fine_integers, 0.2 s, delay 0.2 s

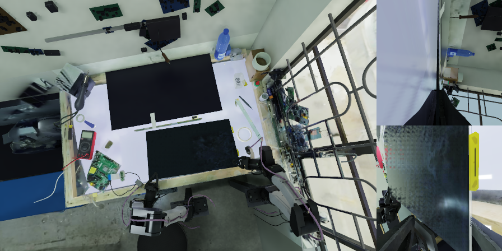R 201 -84 69, 23 76 -61, -20 -58 -79, 51. L 210 377 53, 91 -36 -18, 19 0 98, 2. Camera 229 193 1252, 19 -4 -98, -17 -99 0
20127,-8404,6852,-22035,3571,-1537,5133,21005,37689,5310,14734,10767,8079,188

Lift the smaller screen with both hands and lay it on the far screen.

20931,-8035,8887,-21434,2990,-1848,5046,21006,38046,6384,14414,10951,8335,0
